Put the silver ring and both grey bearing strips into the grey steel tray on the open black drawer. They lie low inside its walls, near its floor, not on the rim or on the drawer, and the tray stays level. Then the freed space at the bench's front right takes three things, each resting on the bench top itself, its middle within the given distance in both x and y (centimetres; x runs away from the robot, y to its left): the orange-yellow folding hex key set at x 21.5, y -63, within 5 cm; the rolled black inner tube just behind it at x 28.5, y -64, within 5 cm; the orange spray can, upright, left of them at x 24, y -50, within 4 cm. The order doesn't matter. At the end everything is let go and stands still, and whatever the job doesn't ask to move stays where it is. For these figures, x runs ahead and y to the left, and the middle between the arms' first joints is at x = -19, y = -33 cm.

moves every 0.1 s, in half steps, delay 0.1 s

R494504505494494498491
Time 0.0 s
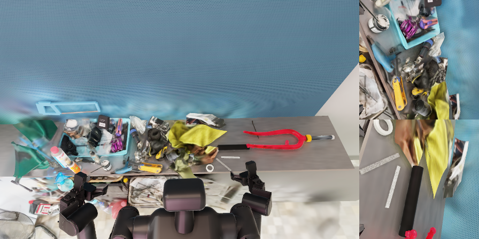C555 R582805376476558578596501528107e575798261 L395773350532560574592501460107e406787255

R489508509491486493491
R483508517487478489478
R478512520481474488482
R478510524481470486473
R478510524481470486482
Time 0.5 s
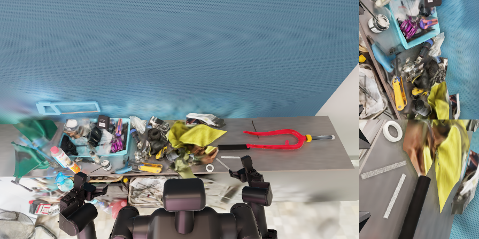C555 R579808378470567568591499541084e589796269 L395773350532560574592501460107e406787255

R478514520481472486474
R480514520481472484482
R483516517481472486474
R487516517481472486482
R489520515487480489483
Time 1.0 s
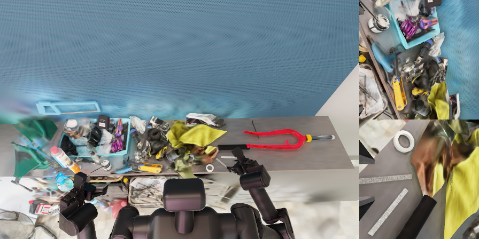C555 R573812383463582543576499565043e608785288 L395773350532560574592501460107e406787255

R491522515493486491491
R492516505494492498500
R498514504
R498518504
R496520502
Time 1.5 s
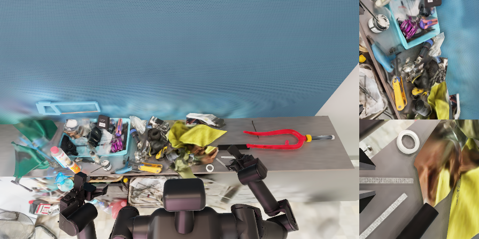C555 R571816385464586535570500572030e612781295 L395773350532560574592501460107e406787255

R496518500
R498512500
R498512500
R498514500
R498516498
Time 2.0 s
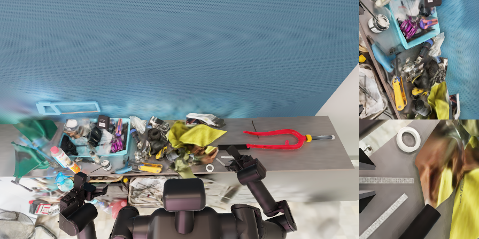C555 R570820386464586535570500572030e611782294 L395773350532560574592501460107e406787255

R500512498
R500508498
R500504500
hold
hold
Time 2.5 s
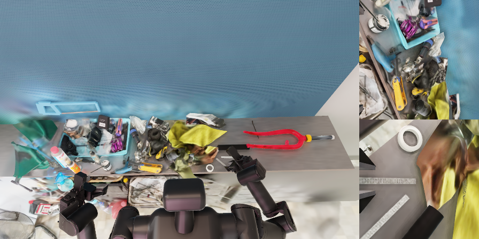C555 R570821386464586535570500572030e610783294 L395773350532560574592501460107e406787255

hold
R500506500
R500510500
R502512498
R502514498
R502514498
R502512498
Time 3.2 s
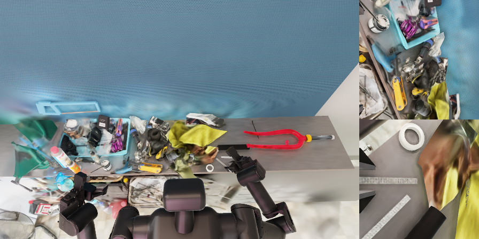C555 R571823386464586535570500572030e610783293 L395773350532560574592501460107e406787255

R502512498
R502512500
R502512500
R500512500
R500512498
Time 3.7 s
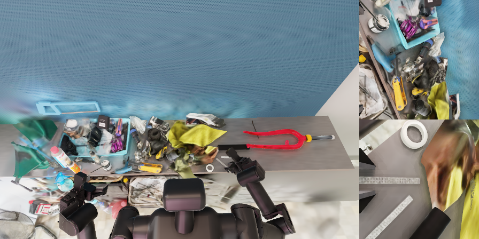C555 R571826386464586535570500572030e609784292 L395773350532560574592501460107e406787255

R500512498
R500500500
R500500500500500500500
hold
hold
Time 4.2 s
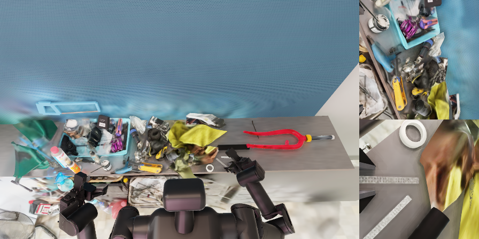C555 R570827386463586536569499572030e609785292 L395773350532560574592501460107e406787255

R502502498500500500470
R502502498500500500470
R502502498498502500482
R502504498498502500491
R502504498500500500491
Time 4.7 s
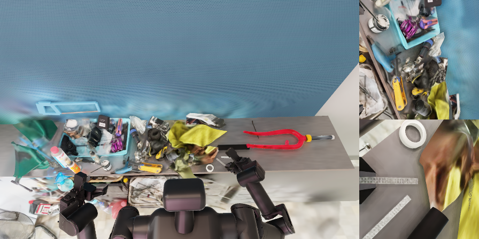C555 R570826387463586536569499572010e609785292 L395773350532560574592501460107e406787255

R500502498500500500491
R500504498
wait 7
R500472498
R498442498
R476424498502494500491
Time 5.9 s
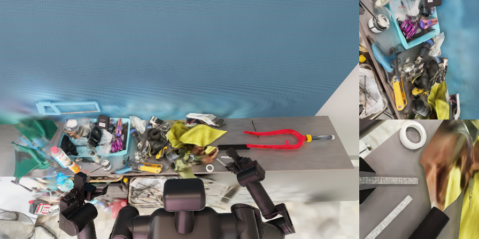C555 R570824386463586535570500572010e609784293 L395773350532560574592501460107e406787255

R458428493502492500491
R441456485502486500491
R433478484502482500491
R431496480500484500491
R431500480500486500491
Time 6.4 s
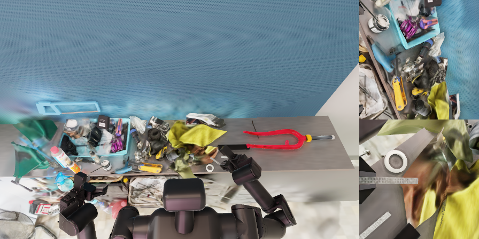C555 R558813383460586532563500578010e610781300 L395773350532560574592501460107e406787255

R428502478500484500491
R427502480500484500491
R429502480502486502491
R429502480502486502491
R430502478500484500491
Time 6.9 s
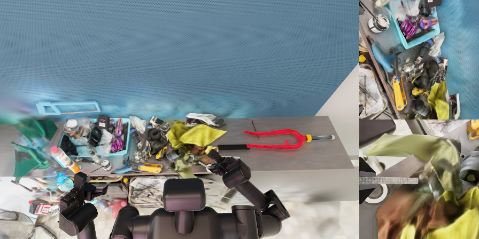C555 R541814378456585528553500585010e605784305 L395773350532560574592501460107e406787255

R428502478498484500491
R426504476498486500491e433540514
R424508474496486500491e437534513
R420510471498484502491
R426506476500484502491
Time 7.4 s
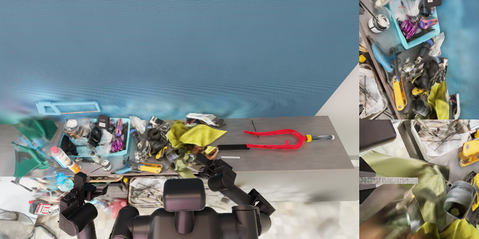C555 R524815373453585522541500591010e593791309 L395773350532560574592501460107e406787255

R432504478500486500491
R431504480500486500491
R430506478498484502491
R431504480500486502491
R431504480500486500491
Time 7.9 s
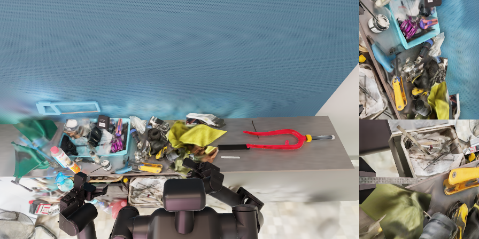C555 R506816367450585515530501596010e583794313 L395773350532560574592501460107e406787255

R431506480500484500491
R431508480500484500491
R431512480500484502491
R433518482500484502491
R435524483498486500491
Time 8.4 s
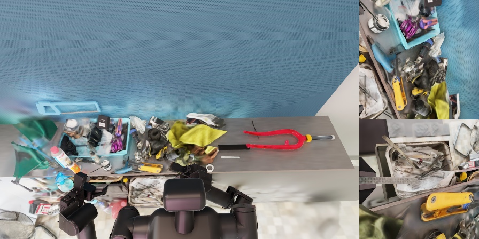C555 R489818363448585509516500599010e572795316 L395773350532560574592501460107e406787255

R437532481498486500491
R439534483500484500491
R443540485498492500491
R445544487
R447548486
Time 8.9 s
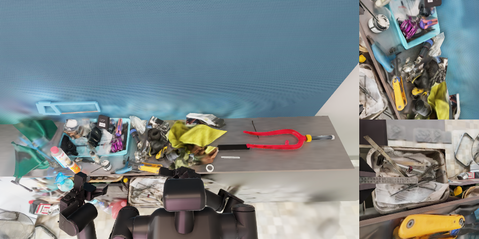C555 R475826360447585504507500600010e562797314 L395773350532560574592501460107e406787255

R451552486
R457556490
R462558495
R466560497
R466560497
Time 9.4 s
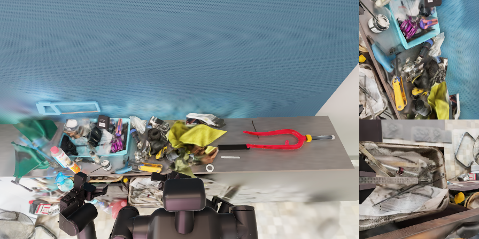C555 R462841359447585503506500600010e552799308 L395773350532560574592501460107e406787255

R470560500
R472558502
R484534503
R486528503
R480534502
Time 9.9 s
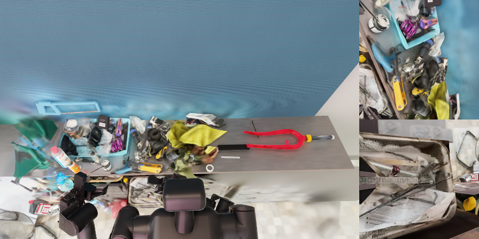C555 R456853358447585503507501600010e550798311 L395773350532560574592501460107e406787255

R484536503
R492518503
R494514505
R490518501
R492518503
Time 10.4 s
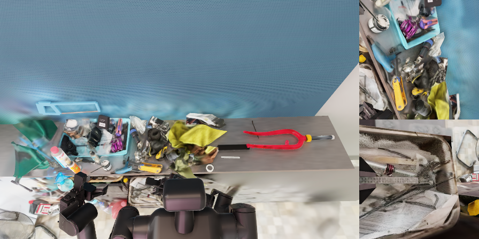C555 R452861358447585503507501600010e549795318 L395773350532560574592501460107e406787255

R492514503
R496508504
R498506502
R494508500
R494510501
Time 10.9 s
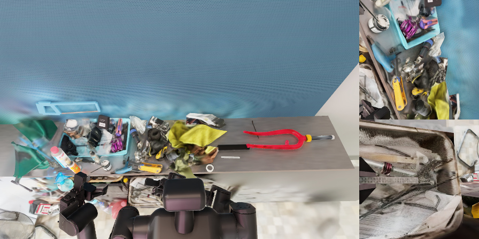C555 R450864358447585503507501600010e549793322 L395773350532560574592501460107e406787255

R496510506
R498506504
R502504502500498498514
R502502498500498500511
R502502498500500500508e501506492
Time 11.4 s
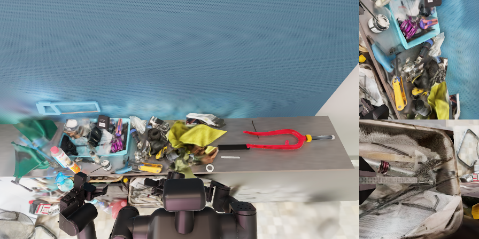C555 R449865359447585503506501600015e549790326 L395773350532560574592501460107e406787255

R504504498e501506490
R502502496
hold
hold
hold
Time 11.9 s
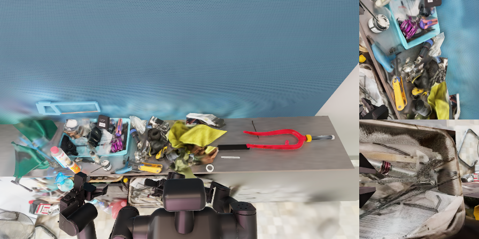C555 R449866359447585503506501600019e549791326 L395773350532560574592501460107e406787255

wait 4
R514476499
R528450498500498498500
R540422501
R546402504
R550396504502498500500
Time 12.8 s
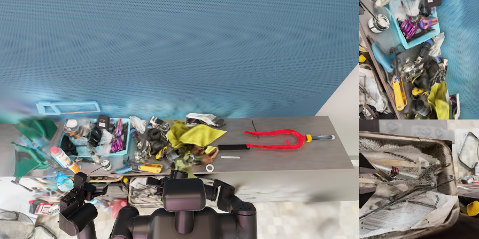C555 R456854358448585502506502600019e556790328 L395773350532560574592501460107e406787255

R552396502
R558398507502498498500
R563402509
R565414517502498500500
R569430520502496500500
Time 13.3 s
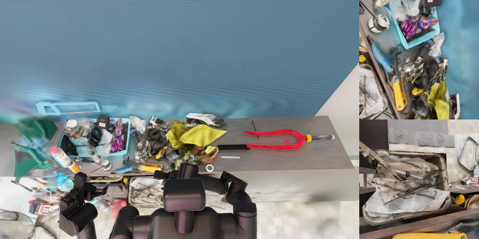C555 R469831357450586501504502600019e567785333 L395773350532560574592501460107e406787255

R566448522
R562460523
R562470523
R562474525
R564480525e566458503
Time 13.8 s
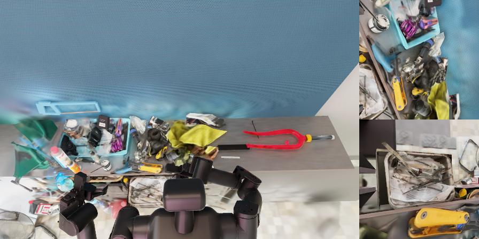C555 R487818362450586500502502600019e584777336 L395773350532560574592501460107e406787255

R566486528e568456500
R569490536
R566494530
R566496528502502498500
R568498528
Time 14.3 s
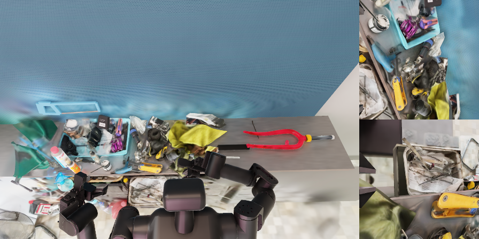C555 R502815368449586500502501600019e598769335 L395773350532560574592501460107e406787255

R566498528
R568500530
R568502530500502498505
R570502530500502498505
R570502530
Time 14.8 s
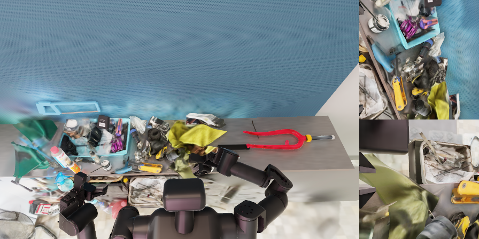C555 R518814374449586501502500600021e611761329 L395773350532560574592501460107e406787255

R570502530
R568502528
R568502528
R568502528
R568502530
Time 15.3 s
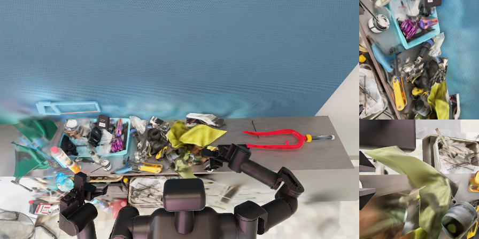C555 R536814382450586501502500600024e620754322 L395773350532560574592501460107e406787255

R568502530
R570502528500504500500
R570500528
R568500528
R568500530
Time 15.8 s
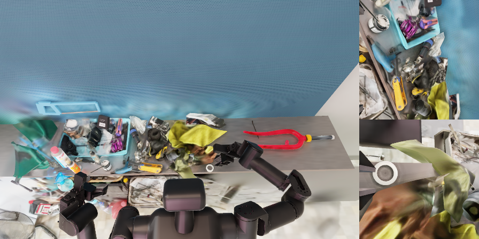C555 R553814389449586501503501600024e624750317 L395773350532560574592501460107e406787255

R568498530
R570498532500502498505e502504494
R568498532500502498505e500506496
R562502529
R560506527
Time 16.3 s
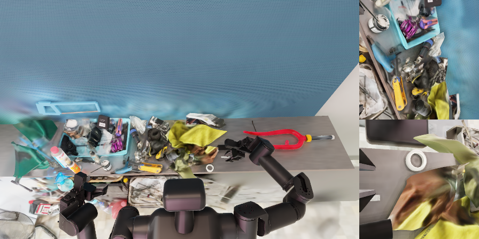C555 R570814396450587501504501600028e625749316 L395773350532560574592501460107e406787255

R539504519
R531508517
R529514516
R533516517
R517510509
